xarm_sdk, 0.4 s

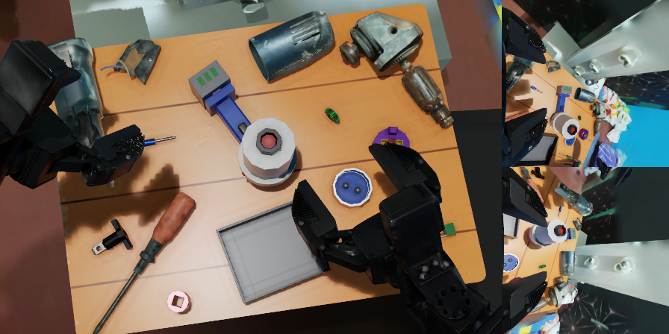R 370 -57 189, 73 45 -52, 52 -85 0, 82. L 411 198 237, 54 -42 -74, -63 -78 -2, 82. Camera 192 28 1016, 19 1 -98, 7 -100 0
right.set_servo_cartesian([369.6, -57.0, 188.7, -180.0, -58.9, 31.4])
right.set_gripper_position(850)
left.set_servo_cartesian([411.4, 198.1, 236.7, -178.3, -42.6, -40.3])
left.set_gripper_position(850)

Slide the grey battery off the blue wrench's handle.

right.set_servo_cartesian([370.3, -13.2, 157.8, -179.9, -59.6, 37.8])
left.set_servo_cartesian([421.4, 190.7, 226.2, -178.2, -38.8, -48.8])
